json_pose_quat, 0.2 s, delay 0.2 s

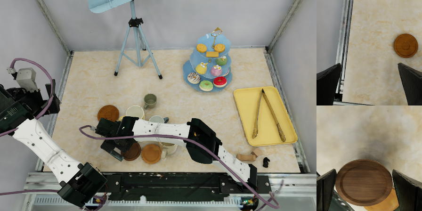R 144 192 48, 19 31 -93, 87 -49 2, 85. L 228 446 292, 81 8 -59, 10 -100 1, 89. Camera -160 12 950, 49 4 -87, 1 -100 -4
{"right": {"position": [0.144, 0.192, 0.048], "rotation": [0.085, -0.847, -0.499, -0.161], "gripper": 0.085}, "left": {"position": [0.228, 0.446, 0.292], "rotation": [0.019, -0.890, -0.046, -0.454], "gripper": 0.089}}

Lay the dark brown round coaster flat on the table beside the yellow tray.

{"right": {"position": [0.154, 0.187, 0.136], "rotation": [0.117, -0.845, -0.480, -0.204], "gripper": 0.044}, "left": {"gripper": 0.090}}
